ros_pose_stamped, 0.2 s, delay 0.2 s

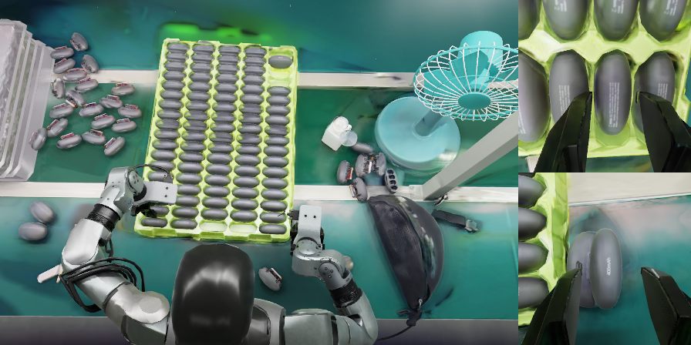R 242 -166 54, 61 -10 -79, -10 -99 5, 41. L 273 218 34, -13 -22 -97, -99 1 13, 32. Camera 13 -45 1083, 33 0 -94, 5 -100 1
right_pose: {position: {x: 0.2420, y: -0.1659, z: 0.0541}, orientation: {x: 0.945, y: -0.039, z: 0.323, w: 0.042}}
right_gripper: {position: 0.0407}
left_pose: {position: {x: 0.2733, y: 0.2183, z: 0.0335}, orientation: {x: 0.703, y: -0.699, z: 0.031, w: 0.125}}
left_gripper: {position: 0.0316}

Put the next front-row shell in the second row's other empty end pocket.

right_pose: {position: {x: 0.2457, y: -0.1626, z: 0.0379}, orientation: {x: 0.945, y: -0.031, z: 0.324, w: 0.039}}
right_gripper: {position: 0.0413}
left_pose: {position: {x: 0.2748, y: 0.2190, z: 0.0490}, orientation: {x: 0.702, y: -0.701, z: 0.036, w: 0.122}}
left_gripper: {position: 0.0324}
